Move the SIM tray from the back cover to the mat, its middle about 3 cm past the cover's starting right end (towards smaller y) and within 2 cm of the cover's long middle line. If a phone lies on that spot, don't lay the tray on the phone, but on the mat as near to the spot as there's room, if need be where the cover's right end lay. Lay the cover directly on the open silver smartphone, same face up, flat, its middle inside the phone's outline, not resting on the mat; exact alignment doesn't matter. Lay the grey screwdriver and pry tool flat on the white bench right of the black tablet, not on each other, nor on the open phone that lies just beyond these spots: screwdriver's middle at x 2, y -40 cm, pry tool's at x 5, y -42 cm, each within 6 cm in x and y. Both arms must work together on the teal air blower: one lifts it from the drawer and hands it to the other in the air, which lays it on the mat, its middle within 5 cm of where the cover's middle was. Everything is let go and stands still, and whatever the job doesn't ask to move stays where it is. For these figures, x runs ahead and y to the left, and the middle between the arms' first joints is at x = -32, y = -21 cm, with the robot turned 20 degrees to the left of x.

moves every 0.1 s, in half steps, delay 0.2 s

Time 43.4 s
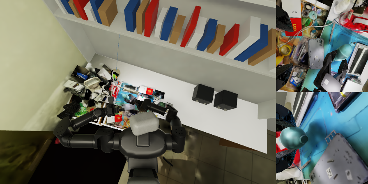C571 R460834351440564548438500422051e570762282 L449801304519596522597479508076e372708244

R496512498500500500526e493494509 L496502500
R494510501500500500526e491492511 L496502500
R496508500500498498521
R498504500498500498508
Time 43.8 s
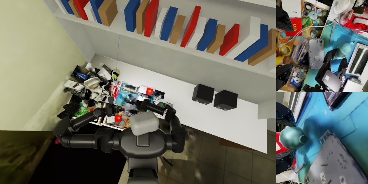C571 R459837351440564548437500422062e567762282 L449801304519596522597479508076e372708244

hold
hold
hold
hold
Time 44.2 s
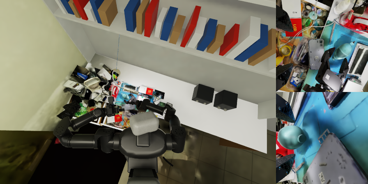C571 R458838351440565547438500422076e567761283 L449801304519596522598479508076e372708244

hold
R511492491
R522486482
R545472466
R562462450
R574448439
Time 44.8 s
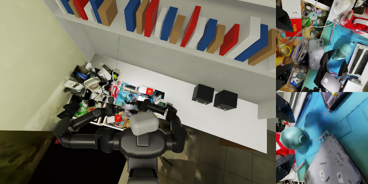C571 R462836349441565548437500422076e572761282 L449801304519596522598479508076e372708244

R578438432
R574438435
R567444441
R548460457
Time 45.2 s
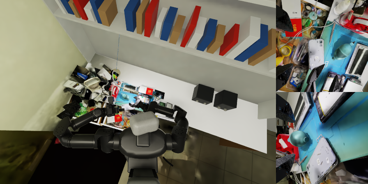C571 R477826338441565548437500422076e590759278 L449801304519596522598479508076e372708244

R533472471
R515486485
R505496493
hold
